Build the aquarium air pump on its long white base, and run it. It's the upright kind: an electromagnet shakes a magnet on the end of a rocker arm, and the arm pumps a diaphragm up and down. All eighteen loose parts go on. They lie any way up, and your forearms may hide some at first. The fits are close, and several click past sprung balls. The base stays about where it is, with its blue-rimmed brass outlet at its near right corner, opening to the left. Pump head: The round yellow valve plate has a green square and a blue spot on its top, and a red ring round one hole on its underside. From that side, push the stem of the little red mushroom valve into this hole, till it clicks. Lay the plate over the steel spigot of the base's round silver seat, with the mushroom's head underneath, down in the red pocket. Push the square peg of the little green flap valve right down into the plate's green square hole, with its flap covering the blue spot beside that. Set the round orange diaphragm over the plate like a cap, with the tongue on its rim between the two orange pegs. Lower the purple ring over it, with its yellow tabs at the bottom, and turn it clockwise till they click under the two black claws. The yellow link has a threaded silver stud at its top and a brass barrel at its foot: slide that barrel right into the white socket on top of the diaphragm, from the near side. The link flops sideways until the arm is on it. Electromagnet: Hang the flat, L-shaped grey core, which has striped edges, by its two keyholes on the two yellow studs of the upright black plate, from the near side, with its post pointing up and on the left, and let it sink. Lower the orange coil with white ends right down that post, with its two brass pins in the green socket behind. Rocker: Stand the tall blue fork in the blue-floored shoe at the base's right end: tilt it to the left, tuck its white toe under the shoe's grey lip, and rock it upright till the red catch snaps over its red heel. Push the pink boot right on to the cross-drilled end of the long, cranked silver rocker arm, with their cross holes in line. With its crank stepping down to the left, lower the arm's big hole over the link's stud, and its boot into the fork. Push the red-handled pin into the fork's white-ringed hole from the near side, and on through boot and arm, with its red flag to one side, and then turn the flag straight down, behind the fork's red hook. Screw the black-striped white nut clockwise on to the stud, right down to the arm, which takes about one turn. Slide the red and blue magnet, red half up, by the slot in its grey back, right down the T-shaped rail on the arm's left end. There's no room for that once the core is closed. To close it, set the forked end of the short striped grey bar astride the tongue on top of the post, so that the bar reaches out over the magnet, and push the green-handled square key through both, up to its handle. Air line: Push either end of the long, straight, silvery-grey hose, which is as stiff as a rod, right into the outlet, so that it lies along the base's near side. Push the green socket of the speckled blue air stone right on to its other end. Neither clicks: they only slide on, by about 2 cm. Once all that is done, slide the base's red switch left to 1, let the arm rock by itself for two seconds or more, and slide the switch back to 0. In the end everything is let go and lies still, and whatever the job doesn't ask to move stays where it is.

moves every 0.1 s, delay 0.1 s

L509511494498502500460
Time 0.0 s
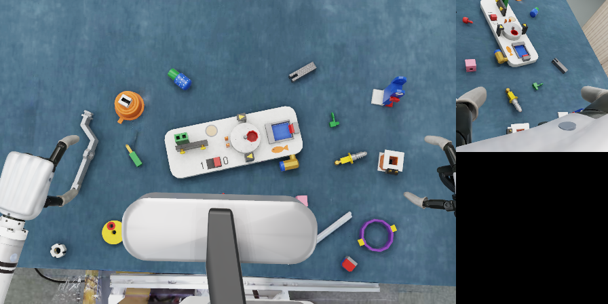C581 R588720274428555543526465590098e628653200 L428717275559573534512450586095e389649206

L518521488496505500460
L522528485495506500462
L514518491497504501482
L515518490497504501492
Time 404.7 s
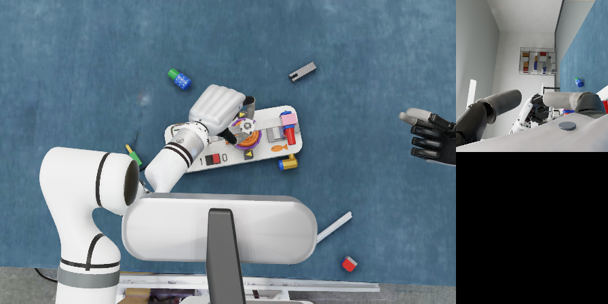C581 R586725302423495564498600505022e623663221 L509741299567571476535499594029e459645263

L499500501500508501500
L499500501500509501500
L499500501501509500500
L498500501501509500500
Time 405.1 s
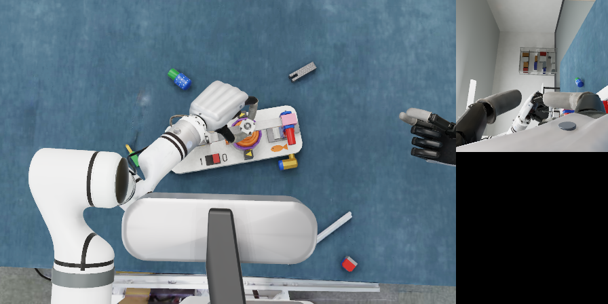C581 R586725302423495564498600505022e623663221 L509742299563571469545499589029e457645263

L498500501500509500500
L499500502500509501500
L499500502501509501500
L499500501501511500500
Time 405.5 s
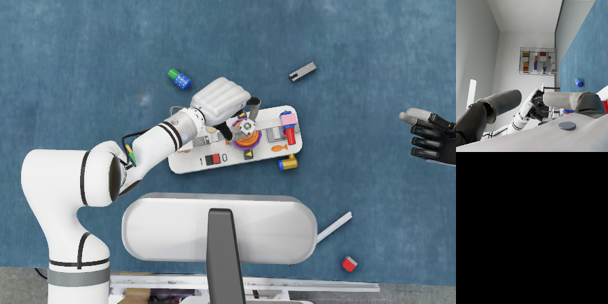C581 R586725302423495564498600505022e623663221 L509742299559571461556499583029e454646263

L499501501501513500500
L499501502501511501500
L499500501501508500500
L499500500500504500500
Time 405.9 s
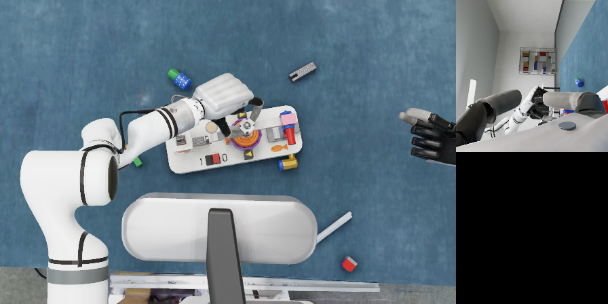C581 R586725302423495564498600505022e623663221 L509742300552571453568499573029e453648264

hold
hold
hold
L500500500500500500521
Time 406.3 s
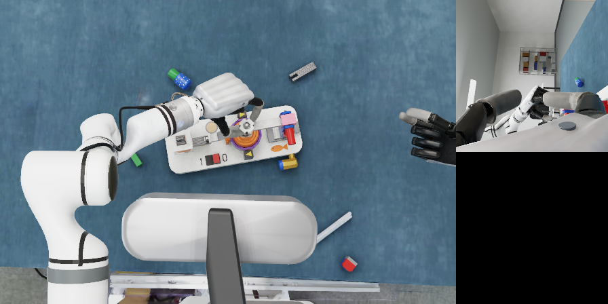C581 R586725302423495564498600505022e623663221 L509742300551571452569499572029e453648264

L500500501500500500521
L500500501500496500511
L500500500500493500500
L501499498499489500500
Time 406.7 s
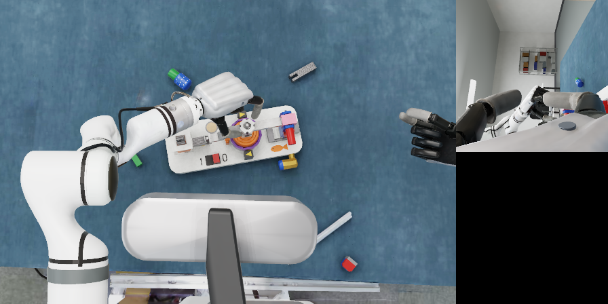C581 R586725302423495564498600505022e623663221 L508742300553571454567499574039e453648264

L501499499500486499500
L502499498499483499500
L503499498499481499500
L504497498499480499500
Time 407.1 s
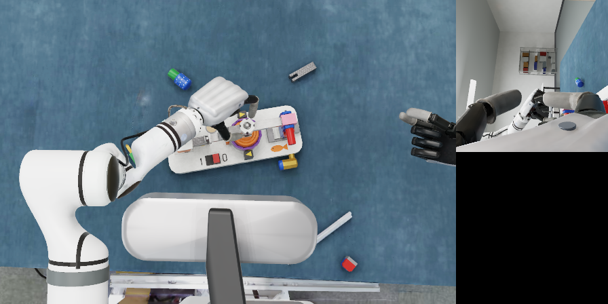C581 R586725302423495564498600505022e623663221 L508742300560572466551498586039e455646263

L503499497499480498500
L503500497499481498500
L503500497499481499500
L504499497499481499500
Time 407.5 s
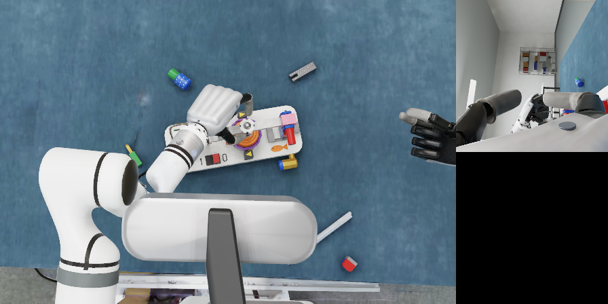C581 R586725302423495564498600505022e623663221 L508742301569572487521498598039e462646263

L504500497499481499500
L503500497500481500500
L503500497500481500500
L503500497500482499500
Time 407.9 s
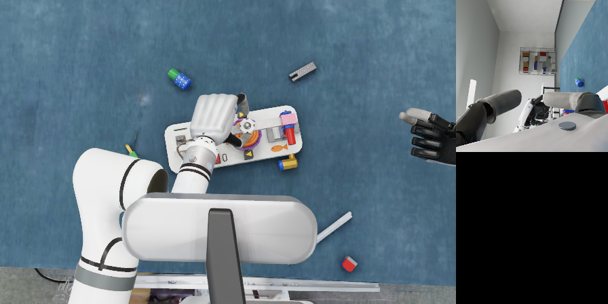C581 R586725302423495564498600505022e623663221 L509742300570572504497498600039e469649261

L503500499500482499500
L503499499500481499500
L504499499500481499500
L503500499500481500500
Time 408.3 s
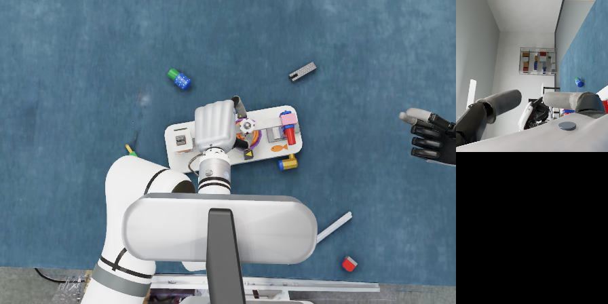C581 R586725302423495564498600505022e623663221 L509741300566571524467498594039e478653258

L502500499500481500500
L503500498499481499500
L503500499499481499500
L502500499500482499500
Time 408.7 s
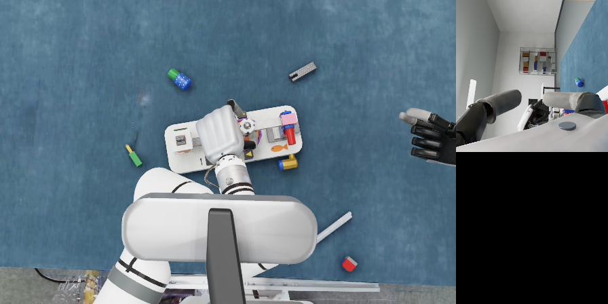C581 R586725302423495564498600505022e623663221 L509741300558571539446498584039e485657255

L501500499500483499500
L501501499500487500500
L502500499500491500500
L501501498500496500500
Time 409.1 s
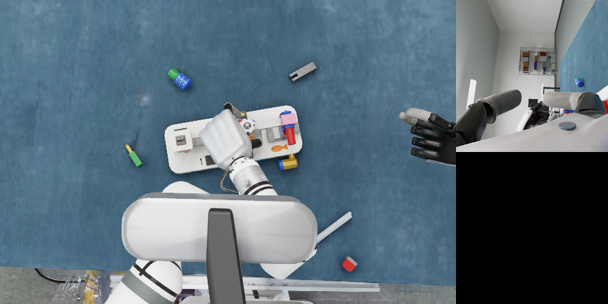C581 R586725302423495564498600505022e623663221 L510741300549571551430498571039e490660251

hold
hold
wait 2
L500501499499496500500
L499501499499492500500
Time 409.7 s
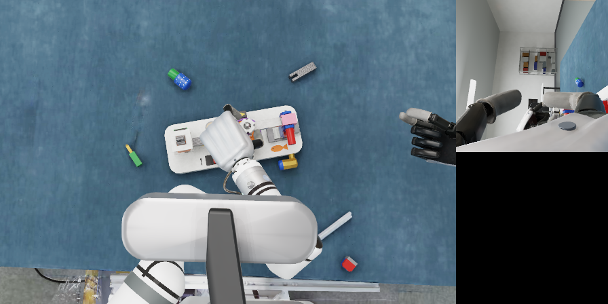C581 R586725302423495564498600505022e623663221 L510742300548571552427498569039e491661250

L500500499500494500500
hold
hold
hold
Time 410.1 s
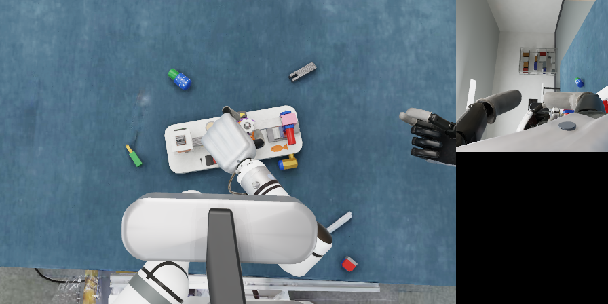C581 R586725302423495564498600505022e623663221 L510742300544571555423498564039e493663249

hold
L500501500500500500495
L500500500500500500495
L500500500500500500495
L500500500500500500495
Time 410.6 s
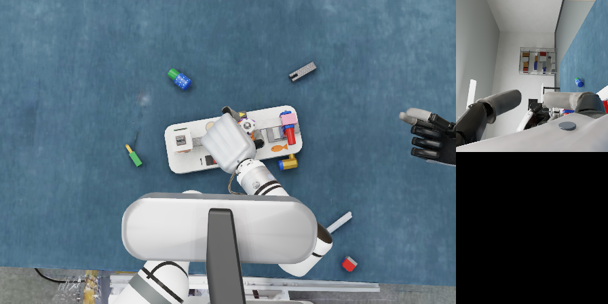C581 R586725302423495564498600505022e623663221 L510742300544571555423498564038e493663249

L500500500500500500495
L500500500500500500495
L500500500500500500495
L500500500500500500495
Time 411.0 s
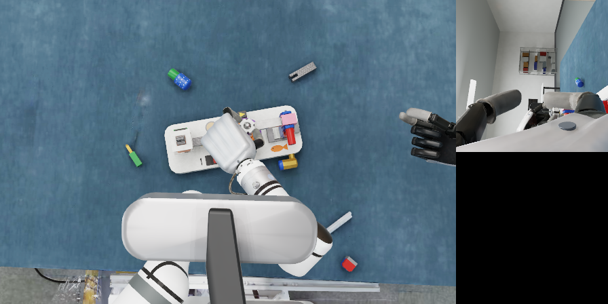C581 R586725302423495564498600505022e623663221 L510742300544571555423498564030e493663249

L500500500500500500495
L500500500500500500495
L500500500500500500495
L500500500500500500495
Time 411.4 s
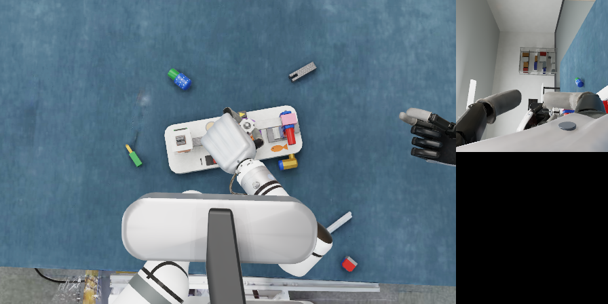C581 R586725302423495564498600505022e623663221 L510742300544571555423498564029e493663249

L500500500500500500508
hold
hold
hold
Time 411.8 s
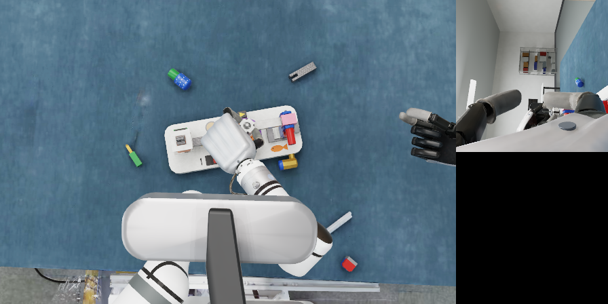C581 R586725302423495564498600505022e623663221 L510742300544571555423498564029e493663249

L500500500500503500500
L500500500500506500500
L499500500500510500500
L499500501500512500500
L499500501500515500500
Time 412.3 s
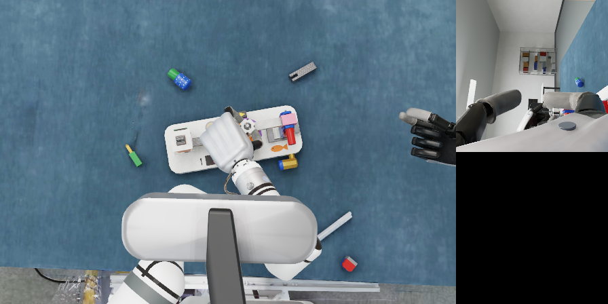C581 R586725302423495564498600505022e623663221 L510742299549571550430498571029e490661251

L499501501500517500500
L499501500500517500500
L498501500499517500500
L498500500499517500500
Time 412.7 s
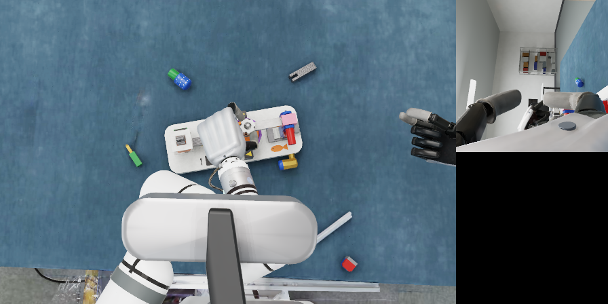C581 R586725302423495564498600505022e623663221 L510742299560571537449499586029e484657255

L498500500500517500500
L498501500500517500500
L498501500500517500500
L498500500500517500500
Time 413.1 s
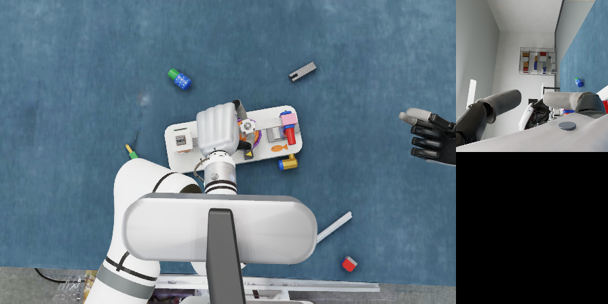C581 R586725302423495564498600505022e623663221 L510742299567571521471499596029e478653259

L498500500500517501500
L498500500500514501500
L498501501500510500500
L498501501500508500500
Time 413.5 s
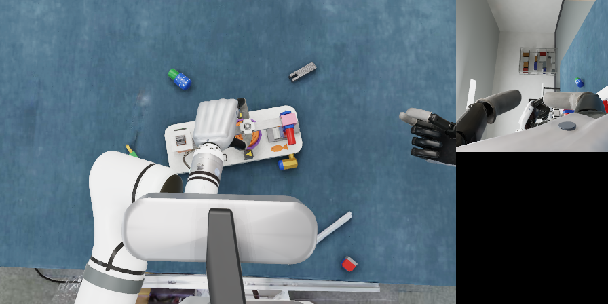C581 R586725302423495564498600505022e623663221 L510742299570571506492499600029e472650261

L498500500500508500500
L498500500500509500500
L498500500500509500500
L498500501500508500500
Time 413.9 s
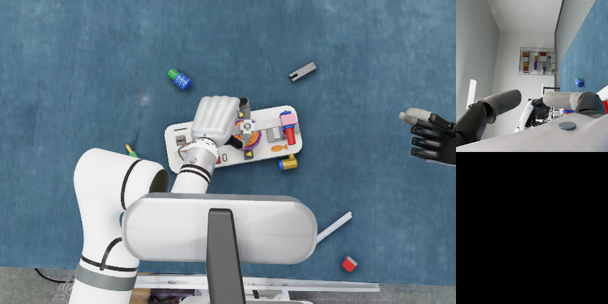C581 R586725302423495564498600505022e623663221 L509742299570571497506499600029e468648262

L498500501500508500500
L499500501500508500500
L498500501500508500500
L498500501500508500500
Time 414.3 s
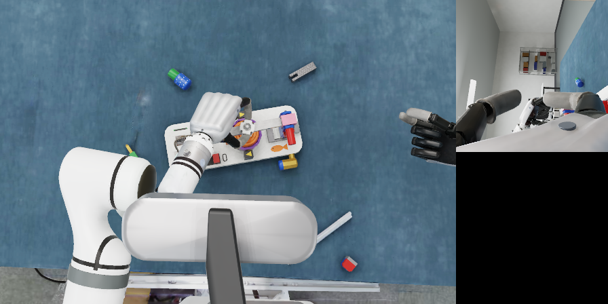C581 R586725302423495564498600505022e623663221 L509742299570571489516499599029e464647263

L498500501500509500500
L499500501500509500500
L499500502500508500500
L499500501500508500500
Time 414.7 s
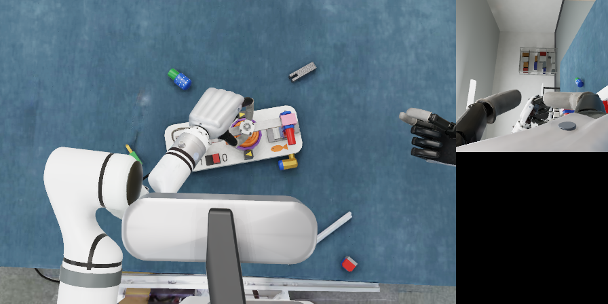C581 R586725302423495564498600505022e623663221 L509742299568571481529499596029e460646263

L498500501500508500500
L498500501500509500500
L499501501500509500500
L499501501500508501500
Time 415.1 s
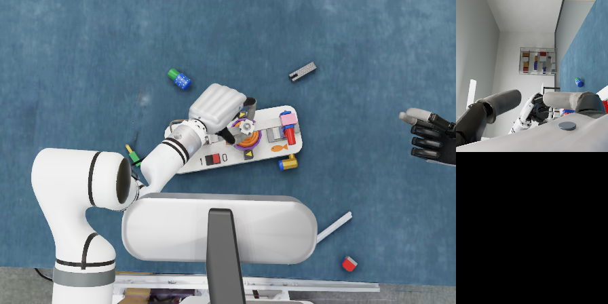C581 R586725302423495564498600505022e623663221 L509742299565571472540499592029e457646263

L498500501500508501500
L498500501500509500500
L498500501500509500500
L498501501501508500500
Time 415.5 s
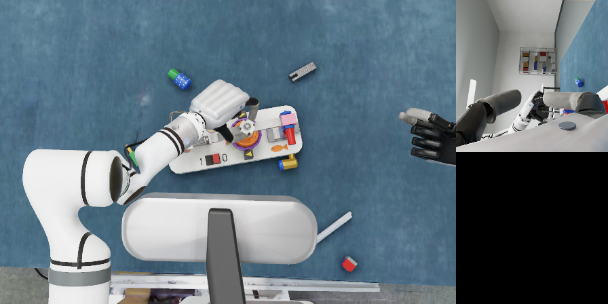C581 R586725302423495564498600505022e623663221 L509742299561571464551499586029e455646263

L498501501501508500500
L499501500500511500500
L499500501500513501500
L498501501501511501500
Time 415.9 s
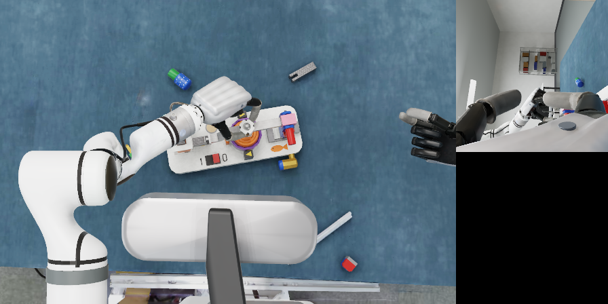C581 R586725302423495564498600505022e623663221 L509742299555570455564499577029e453648264

L498501500501508501500
L499501500500504500500
hold
hold
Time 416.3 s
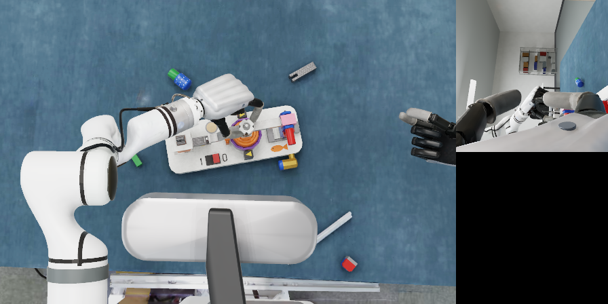C581 R586725302423495564498600505022e623663221 L509742300551571452569499572029e453649264

hold
hold
L500500500500500500521
L500500500500500500521
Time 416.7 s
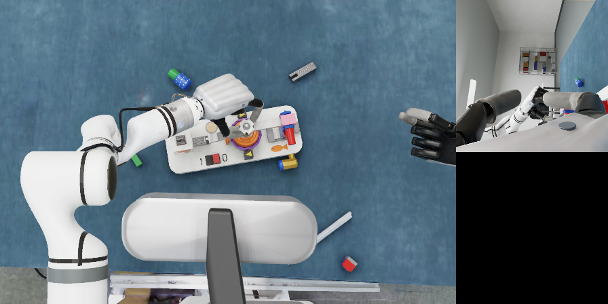C581 R586725302423495564498600505023e623663221 L509742300551571452569499572030e453649264

L500500500500496500511
L500500500500493500500
L501499499499489500500
L501499499499486500500
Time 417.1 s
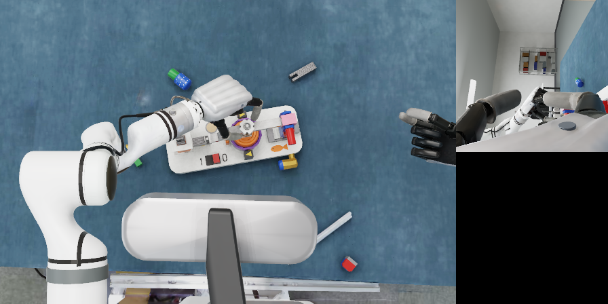C581 R586725302423495564498600505023e623663221 L508743300554571456564498576039e453648264

L502499498499483499500
L502499498499481499500
L503498498499480499500
L504499497499481499500
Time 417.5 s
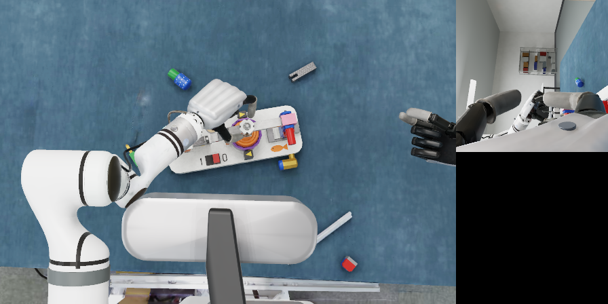C581 R586725302423495564498600505023e623663221 L508743300563572471544498590039e455646263

L504500496499481499500
L503500497499481499500
L504500497499481499500
L504500497500482499500
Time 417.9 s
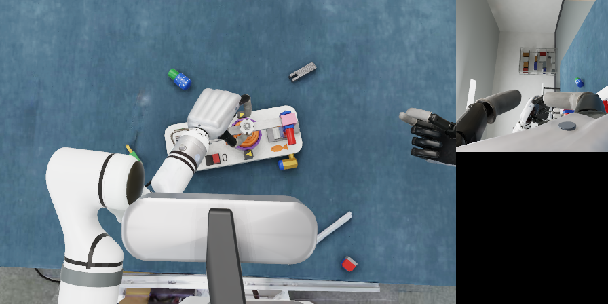C581 R586725302423495564498600505023e623663221 L508743300569571489517498599039e462647263

L504500497500482499500
L503500497499481500500
L503499497499481500500
L504499498500482499500
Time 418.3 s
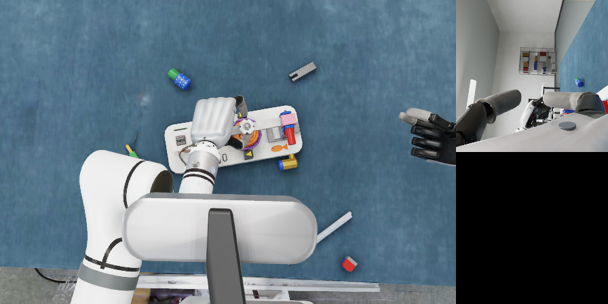C581 R586725302423495564498600505023e623663221 L508743300570571508490499599039e471651261

L504499499500481499500
L504500498500481500500
L504500498500481500500
L503500499500481500500
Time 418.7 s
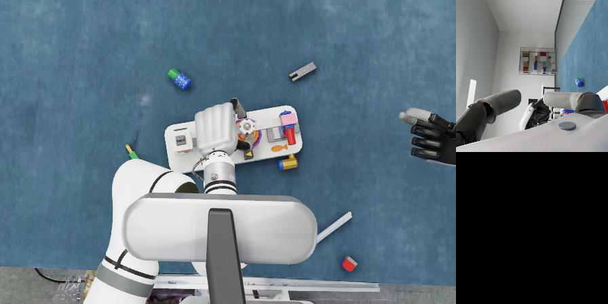C581 R586725302423495564498600505023e623663221 L509742300565571527463498593039e479655258

L503500499500481499500
L503500499500481499500
L502500499499483499500
L502500499499484499500
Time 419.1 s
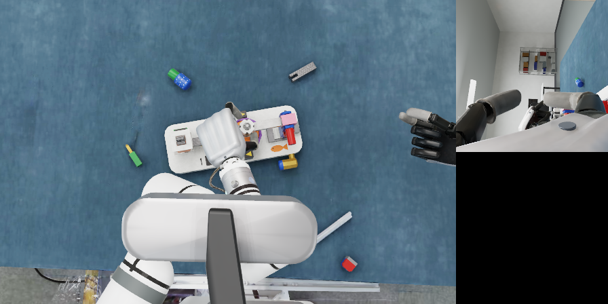C581 R586725302423495564498600505023e623663221 L509742300555571543440498580039e486660254

L502500499500488500500
L503500498500491500500
L502500499500496500500
hold
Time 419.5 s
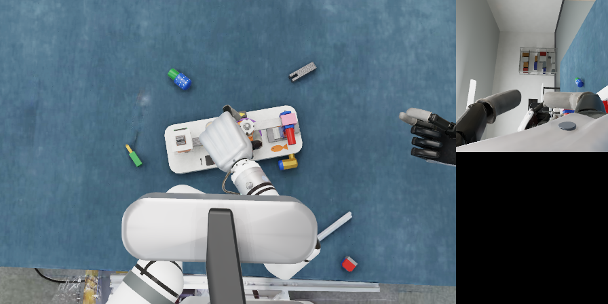C581 R586725302423495564498600505023e623663221 L510742300548571552428498570039e490662251

hold
hold
L501501499499500500495
L501500499499500500495
L501500499500500500495
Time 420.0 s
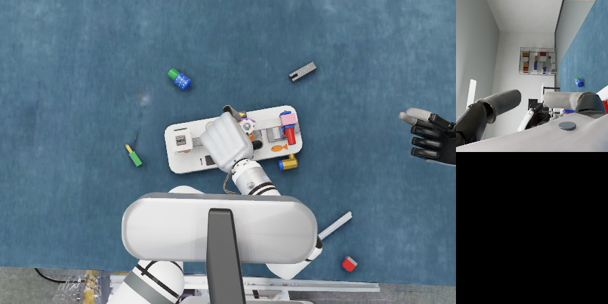C581 R586725302423495564498600505023e623663221 L510742300548571552428498569039e491663251

L500500500500500500495
L500500500500500500495
L500500500500500500495
L500500500500500500495
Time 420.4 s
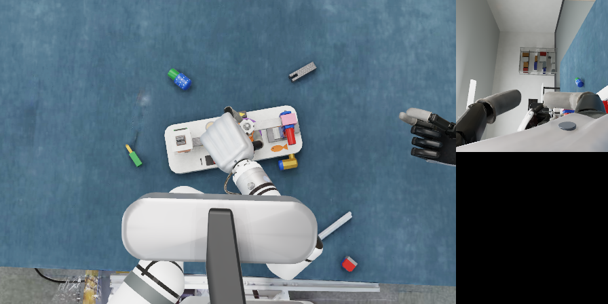C581 R586725302423495564498600505023e623663221 L510742299548571551428499569033e491663251

L500500500500500500495
L500500500500500500495
L500500500500500500495
L500500500500500500495
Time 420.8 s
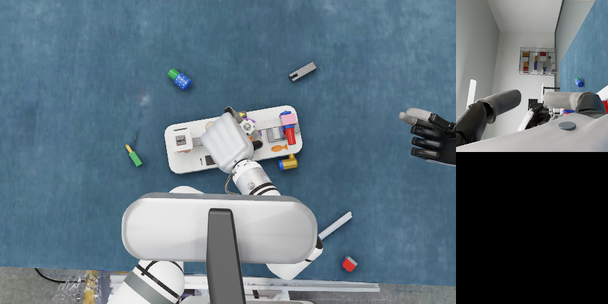C581 R586725302423495564498600505023e623663221 L510742299548571551428499569029e491663251

L500500500500500500495
L500500500500500500508
hold
hold
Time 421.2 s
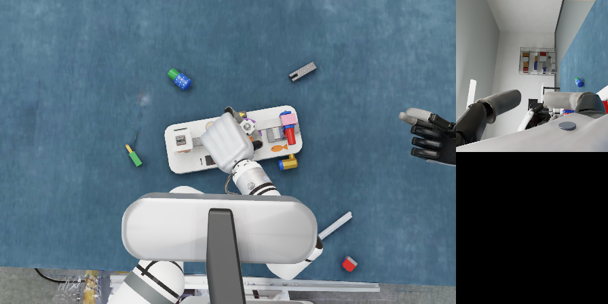C581 R586725302423495564498600505023e623663221 L510742299548571551428499569029e491662251

hold
L500500500500503500500
L500500500500506500500
L500500500500510500500
L499500500500513500500
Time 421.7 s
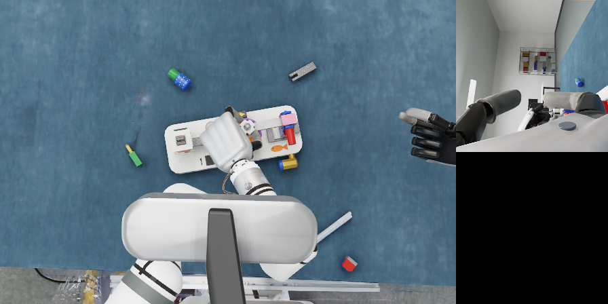C581 R586725302423495564498600505023e623663221 L510742299551571549432499573029e489661252

L499500500500516500500
L499500500500517500500
L499500500500518500500
L499500500500518500500
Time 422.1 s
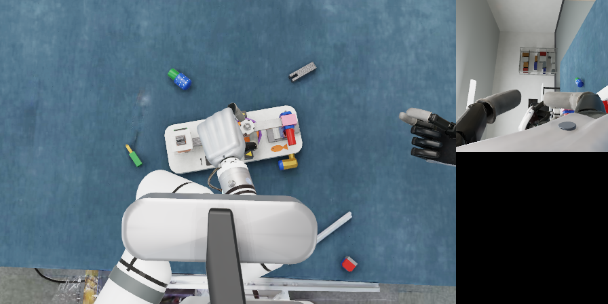C581 R586725302423495564498600505023e623663221 L510742299561571536449499586029e483658256

L499500500500518501500
L499500499500519501500
L499500499500519501500
L499501499500518501500
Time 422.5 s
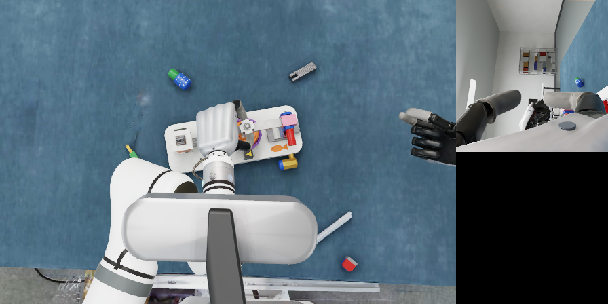C581 R586725302423495564498600505023e623663221 L510742299568571520473499596029e477654259

L499501499500517500500
L500501499500516500500
L500500498500512501500
L500500498500509501500
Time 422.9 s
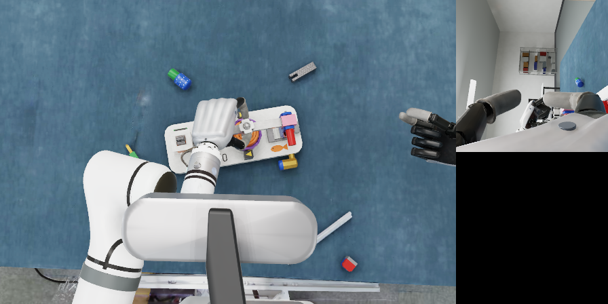C581 R586725302423495564498600505023e623663221 L509742299571570505494499600030e470651261

L501500498499505500500
hold
hold
hold
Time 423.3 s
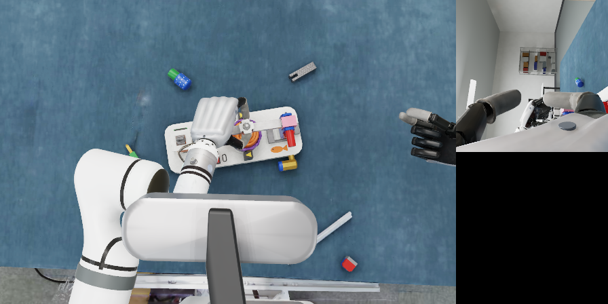C581 R586725302423495564498600505023e623663221 L509743299571571501500499600030e468649262

hold
L501500499500500500520
L500500499500500500520
L500500500500497500510
